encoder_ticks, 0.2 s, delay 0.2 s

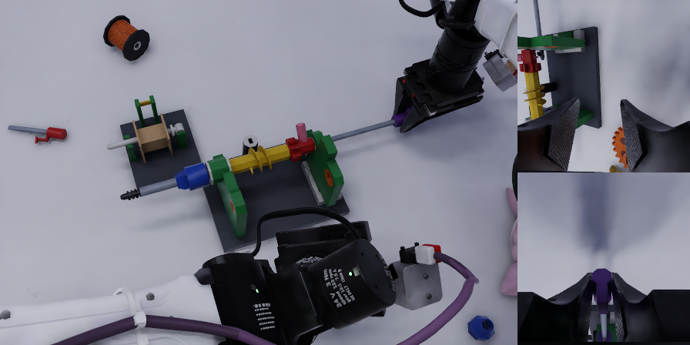R joints 3 137 117 -71 3 74, 451 -257 42, 0 -5 -100, -95 -32 2, 18. L joints -73 102 69 -16 -23 21, 206 -91 116, 56 -47 -68, -83 -24 -51, 43. Camera 3 12 706, 47 -5 -88, -1 -100 5
2077,3602,3381,1242,2080,2892,18,1216,3208,2838,1871,1785,2283,43

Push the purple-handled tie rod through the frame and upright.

2077,3602,3381,1242,2080,2892,0,1173,3254,2897,1669,1752,2444,44
